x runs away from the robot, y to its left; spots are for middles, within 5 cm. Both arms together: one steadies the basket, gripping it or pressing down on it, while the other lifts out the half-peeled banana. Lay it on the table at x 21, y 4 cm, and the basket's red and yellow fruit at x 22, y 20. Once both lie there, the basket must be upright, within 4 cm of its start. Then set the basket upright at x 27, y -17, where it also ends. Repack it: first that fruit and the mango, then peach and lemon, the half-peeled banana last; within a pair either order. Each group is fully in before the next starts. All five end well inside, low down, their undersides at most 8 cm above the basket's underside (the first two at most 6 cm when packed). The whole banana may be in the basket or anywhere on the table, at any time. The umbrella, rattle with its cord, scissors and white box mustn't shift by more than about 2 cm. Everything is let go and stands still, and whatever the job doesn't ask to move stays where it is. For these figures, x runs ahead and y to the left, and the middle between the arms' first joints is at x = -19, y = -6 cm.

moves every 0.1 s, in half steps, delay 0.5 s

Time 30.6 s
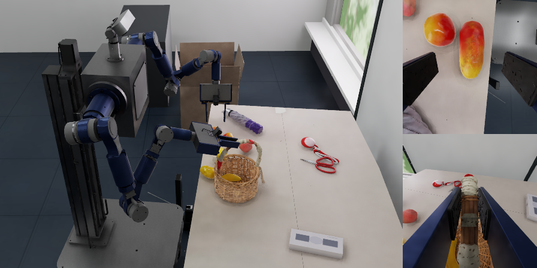C534 R535756619593531518519500402019e435778558 L518799723499591459400501504078e466769778

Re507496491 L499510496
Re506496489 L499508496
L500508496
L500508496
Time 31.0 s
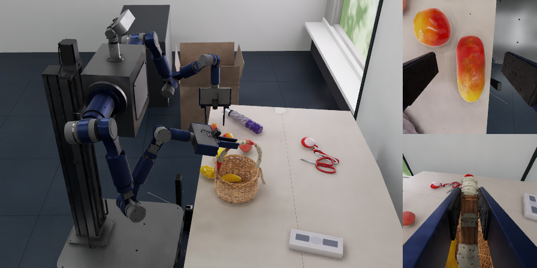C534 R534756618594530516517500402019e433779559 L518803722499591459400501505078e464771778

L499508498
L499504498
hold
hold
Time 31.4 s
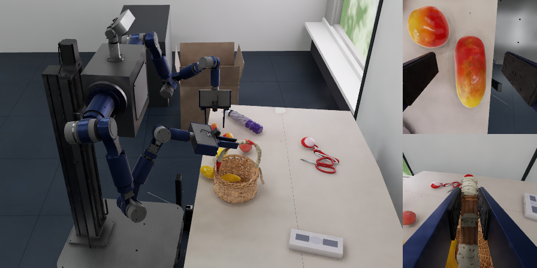C534 R534756619594530517518500402019e433779558 L517805721499591459400501505078e463771777

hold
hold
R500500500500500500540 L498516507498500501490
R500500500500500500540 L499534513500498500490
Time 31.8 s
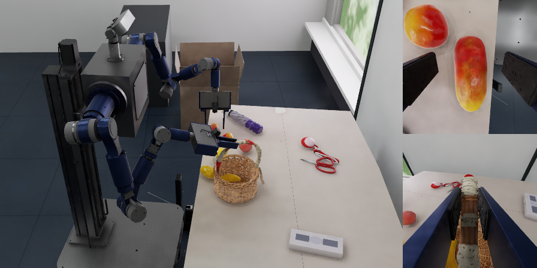C534 R534756619594530517518500402019e433779558 L517806721499591459400501505078e462772777

R500500500500498500527 L497538514501494502491
L498532511500496500493
L498518507500498500460
L499504503500498500460
L500500500500500500460
L500500500500500500460
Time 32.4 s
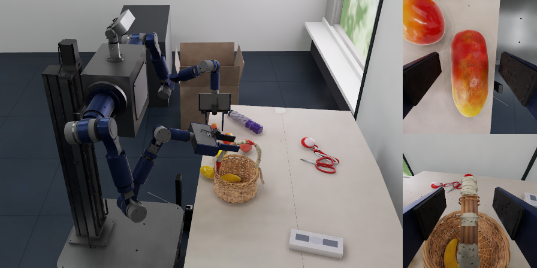C534 R534756619593531517518500402059e433779558 L517811722499591458400501503067e460773778

L500500500500500500460
L500500500500500500460
R503480501498494505500 L501470497
R503462501497486510500 L500440496
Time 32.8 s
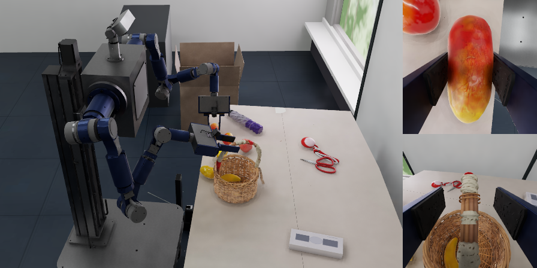C534 R534757619593531517518500402060e434778557 L517813723500591458400501502044e457774778

R501448497496478512500 L506422476
R503442490493474515500 L509414456
R505448479492474518509 L508434460
R504458466492474518509 L508450469
R503468463491478516510 L503476486
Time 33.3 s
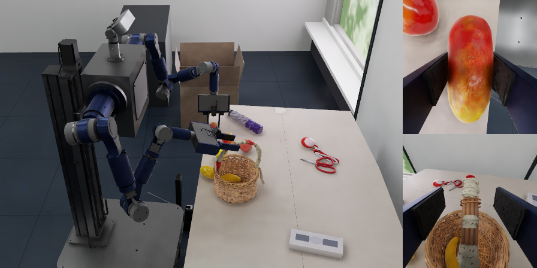C534 R534753619591535522523500403060e441775555 L516808722499591458400500502044e461772777

R502474465490480514508 L501494497
R500480477495484510500
R502486478495488510507
R503488480495490508507
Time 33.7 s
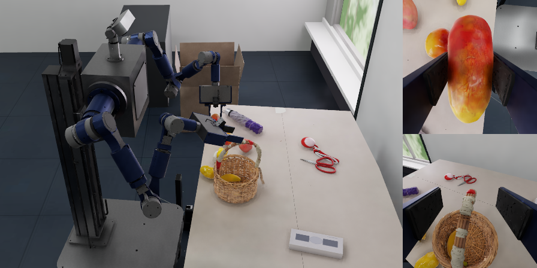C534 R535742615580547537542499409069e456763547 L518794715500591459400500501044e470769774

R502488482496490506500
R501490487498492505500
R500492489498494505500
R500496494
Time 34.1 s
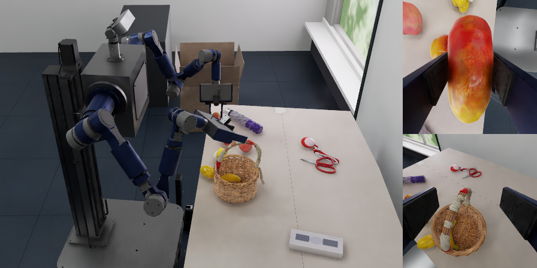C534 R535739609570557543553499415081e463753539 L518793715500591459400501501044e471768773

R500498494499498503500
R500496494499496503500
R502494493499496503500
R501496491498496505500
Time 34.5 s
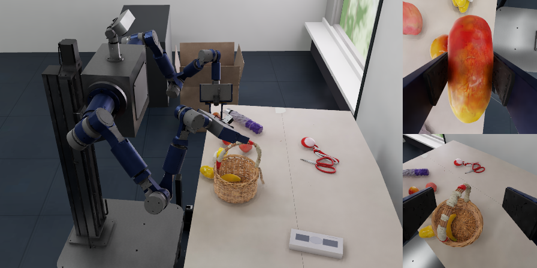C534 R535737606565561546558499419083e466749536 L518793715500591459400501501044e471768773

R500496494
R500496496
hold
hold
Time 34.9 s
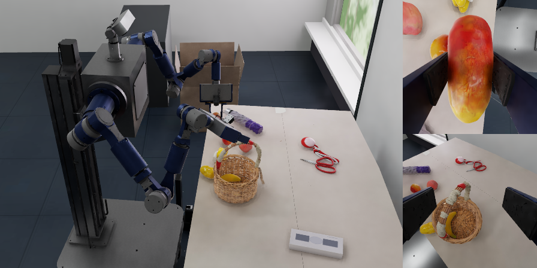C534 R535736605562563547560499420083e467747535 L518793715500591459400501501044e471768773

hold
L506492476503498501490
L512486453503494501490
L516480440503492501490
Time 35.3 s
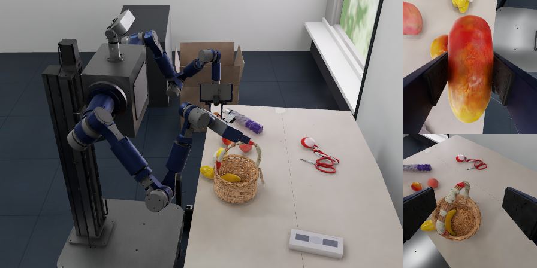C534 R535735604561564547561500421083e468745535 L518793715500591459400501501044e473768771

L517480438504492500490
L517480438504492500490
L516480440503492501490
L517480438503494501490
L517480438504494500490
L515478439504492500490
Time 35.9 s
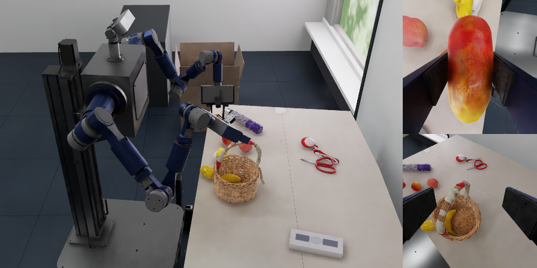C534 R535735604561564547561500421083e468745535 L521789703501592461400499496044e478766764

L517478438503492501490
L517480438503492501490
L516480440504492500490
L515478439504492500490
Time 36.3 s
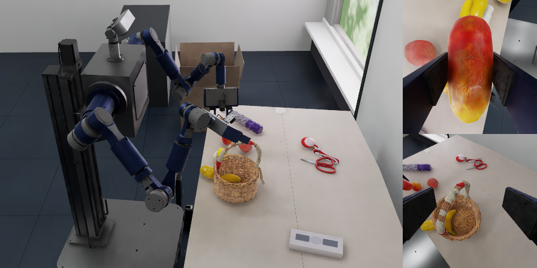C534 R535735604561564547561500421083e468745535 L524786690502593464400498491044e485762752

L517478438503492501490
L516482436503494501490
L514482437503494501490
L514484437
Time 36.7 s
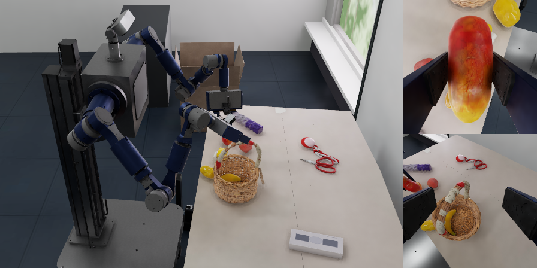C534 R535735604561564547561500421083e468745535 L527782678503594467401497484044e490757741

L514488437502498499490
L514492437500498500490
L514494435497498499490
L512504436492498497490
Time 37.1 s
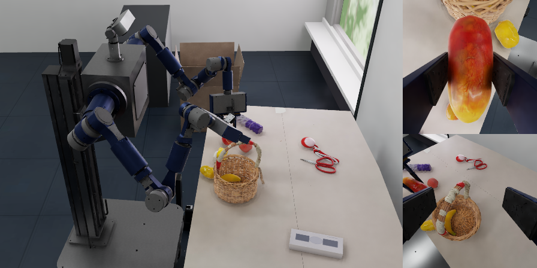C534 R535735604561564547561500421083e468745535 L531778665503595469402497479044e493750730

L509510434490498497490
L508516437489496498490
L507518440485496495490
L505524440485496495490
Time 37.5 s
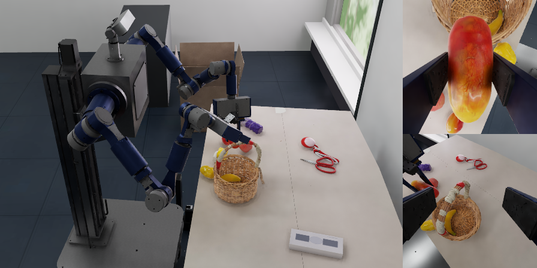C534 R535735604561564547561500421083e468745535 L534777651504595469403497477044e494744722

L508528441488494496490
L511538451491496493490
L513546461495498491490
L514558469499500492490
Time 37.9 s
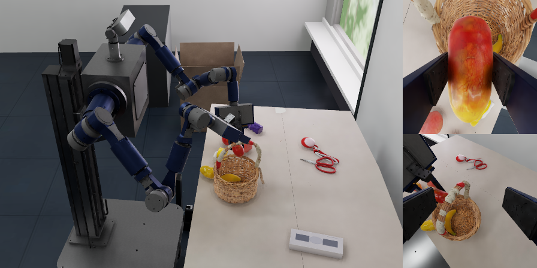C534 R535735604561564547561500421083e468745535 L537779637508591460403498475044e492744716

L516560475503500490490
L514552482503498490490
L513548482503498490490
L511544485505496490490
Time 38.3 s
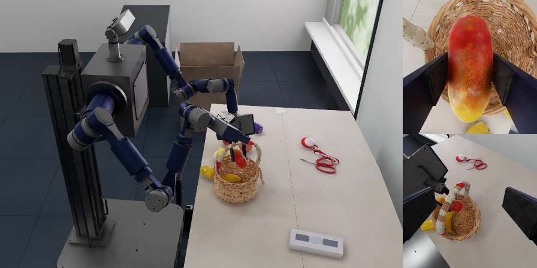C534 R535735604561564547561500421083e468745535 L539787626514588454404501472044e489747714

L512542487506494487490
L510536488504494488490
L509534490505494490490
L506520493504496494514
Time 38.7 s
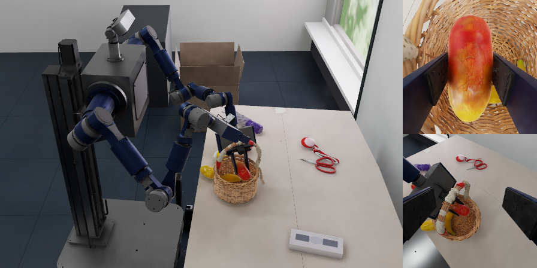C534 R535735604561564547561500421083e468745535 L543798622521587456404509472044e486750712

L501504497501500497511e490504491
L499498498500500500506e492506495
hold
hold
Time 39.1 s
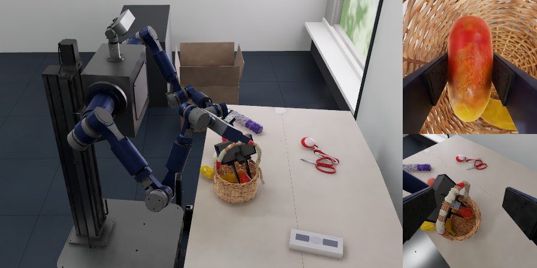C534 R535735604561564547561500421083e468745535 L545805620529587460407517469044e483751710

hold
hold
L490480512501506508500
L480456525504512516500
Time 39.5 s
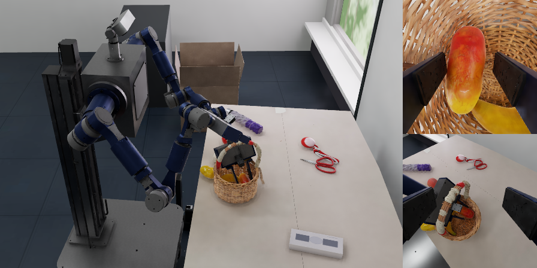C534 R535735604561564547561500421083e468745535 L545807619531587461407519469055e482751708

L472434539507512519500
L470420550508512521500
L473420558506510517500
L476424561504508511500
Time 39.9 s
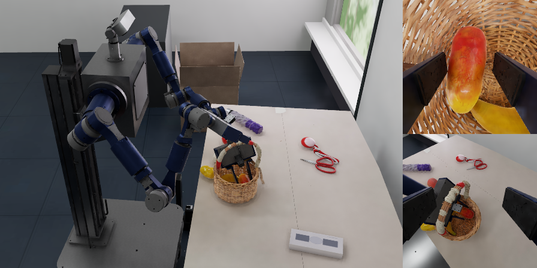C534 R535735604561564547561500421083e468745535 L543807620527588461406516471055e483750709

L485448561504504509500
L495466560505498507500
L498476561504498505500
L498478563504498505500
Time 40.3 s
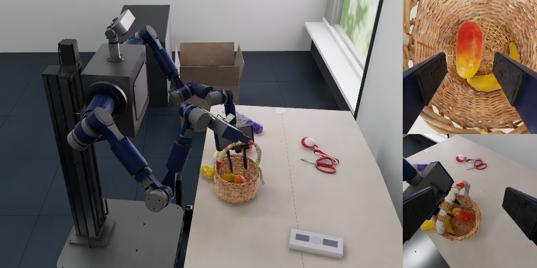C534 R535735604561564547561500421083e468745535 L537791630512593464402504479055e488746711

L500486566
L499490565503500503500
L497500565
L498504567503502501500
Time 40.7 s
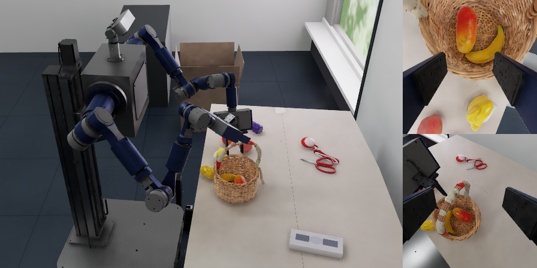C534 R535735604561564547561500421083e468745535 L534782643506594467402499480055e491745716

L496512568502504499507
L497516565500506500507e488530537
L496518563500506500507e488528537
L496518563500504500505
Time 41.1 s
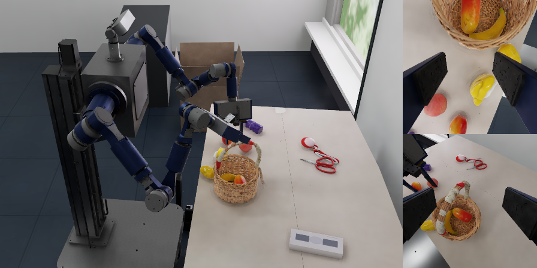C534 R535735604561564547561500421083e468745535 L535779657505595469402498480055e492748723

L498520567500504500505
L497520565502504499500
L497520565502504499505
L497518565500506500500
